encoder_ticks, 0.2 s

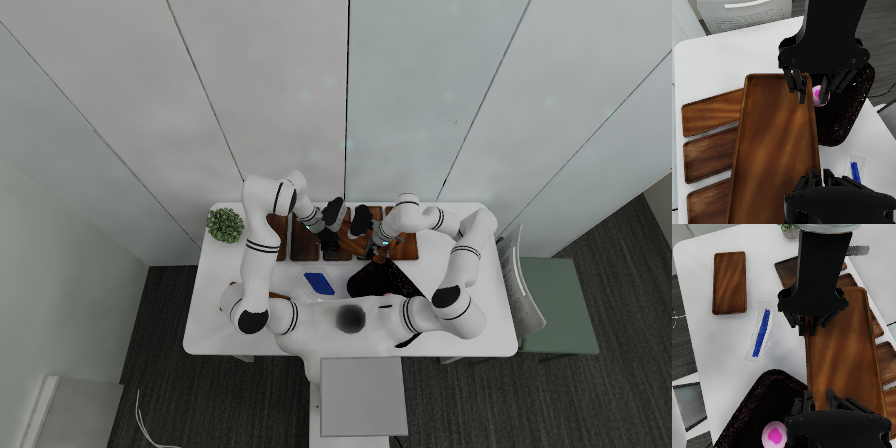R joints 63 87 -107 -117 -100 -106 197, 257 -65 258, 8 25 -97, 94 -33 0, 17. L joints -127 -79 56 -87 133 52 -48, 285 34 229, -15 -39 -91, -94 34 1, 6. Camera -186 23 1305, 46 1 -89, -1 -100 -2
2763,3035,835,714,914,847,4287,17,599,1150,2683,1060,3563,2643,1506,6

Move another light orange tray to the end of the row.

2763,3035,835,714,914,847,4287,18,596,1140,2679,1073,3561,2648,1496,0
